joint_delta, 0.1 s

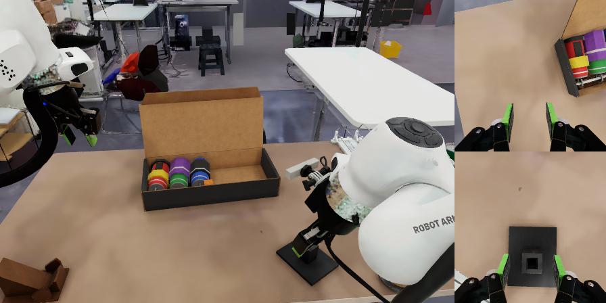R joints 28 -28 17 -171 13 166 2, 312 -156 52, 32 20 -93, 52 -86 0, 62. L joints -52 -23 42 -136 21 136 -12, 528 336 202, 33 -7 -94, -19 -98 0, 45. Camera -149 53 564, 85 -7 -52, -8 -100 0

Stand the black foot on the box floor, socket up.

R495520506499498521504499 L500500500500500500500499
